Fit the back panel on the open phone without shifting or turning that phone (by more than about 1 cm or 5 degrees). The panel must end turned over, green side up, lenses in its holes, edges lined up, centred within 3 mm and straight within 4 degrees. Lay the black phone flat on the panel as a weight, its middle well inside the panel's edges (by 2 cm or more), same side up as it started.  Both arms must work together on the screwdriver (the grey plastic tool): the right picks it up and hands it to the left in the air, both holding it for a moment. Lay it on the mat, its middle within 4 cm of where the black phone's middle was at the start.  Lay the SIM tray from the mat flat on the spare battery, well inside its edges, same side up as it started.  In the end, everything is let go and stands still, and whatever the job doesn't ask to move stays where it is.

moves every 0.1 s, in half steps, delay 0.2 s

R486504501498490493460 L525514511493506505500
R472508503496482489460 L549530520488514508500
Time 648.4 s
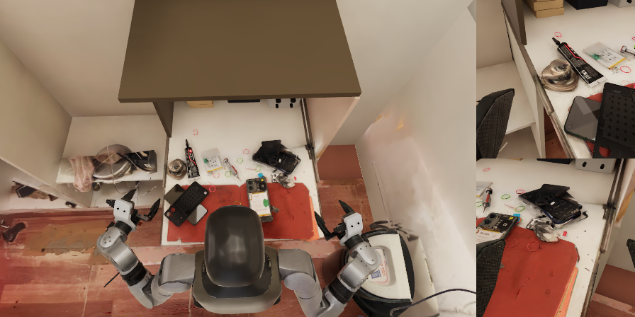C564 R571708315460526588592503540083e560712246 L433710323535530589593497464082e443718254

R463512503496476483462 L566538527483518512500
R459512502495472481481 L566544527483518512500
R459512502495472481493e520480491 L566548527483518512500
R459512502495472481500e523476491 L565550525484518513500
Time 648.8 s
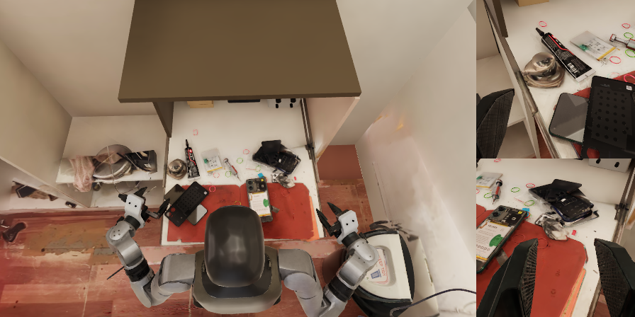C564 R567709316455529585588500547037e561712246 L440714325540536584591497458082e443718255

R458512504496472483500 L562552526484518513500
R455510507497472485500 L560554524484516513500
R459512505496474483500 L559558523484516513500
R461514504495474481500 L556562523485516511500
